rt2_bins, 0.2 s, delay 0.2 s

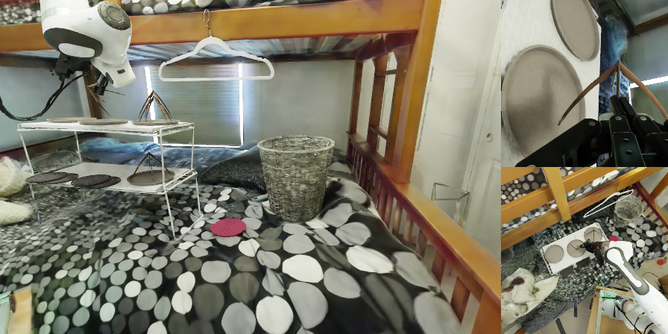R 527 -386 580, 89 4 -46, 44 -43 79, 4. Camera -498 -238 587, 77 -56 -31, -60 -80 -2

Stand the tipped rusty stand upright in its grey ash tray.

0 128 127 126 154 130 117 254
